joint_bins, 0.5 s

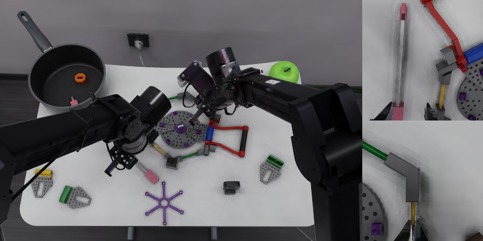R joints 23 129 84 -20 -10 -23, 445 -81 25, 27 32 -91, 75 -67 -1, 3. L joints -41 111 72 -43 -10 -93, 303 78 72, 16 3 -99, 79 -61 11, 27. Camera 19 -13 841, 42 -2 -91, 0 -100 2

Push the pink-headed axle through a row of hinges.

128 128 128 128 128 128 0 121 137 135 115 116 138 81
